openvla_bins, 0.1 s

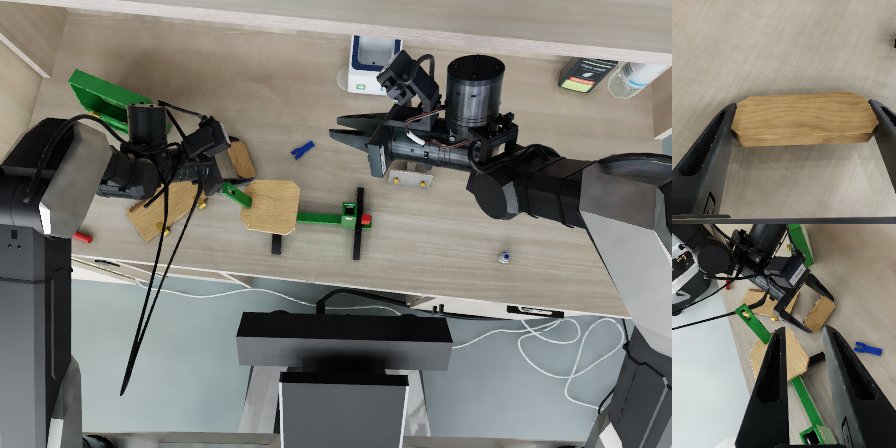R 7 -125 610, -88 -23 41, 44 -70 57, 21. L -175 -117 864, 73 -15 66, 36 91 -19, 75. Camera 830, 0 -23 -97

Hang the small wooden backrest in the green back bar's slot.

128 128 128 128 128 128 53 128 127 124 128 128 128 83
